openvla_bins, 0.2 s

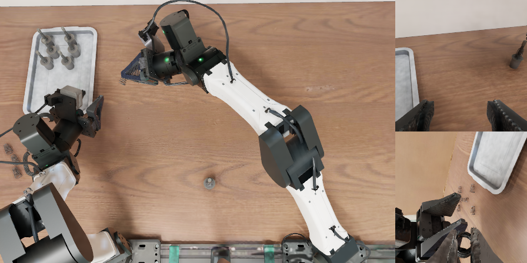R -170 -138 800, -91 16 37, 39 4 92, 14. L -268 -84 825, 32 -77 56, 95 28 -16, 42. Camera 888, -2 -32 -95

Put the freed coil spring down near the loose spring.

128 128 128 129 128 128 0 154 138 115 126 135 145 111
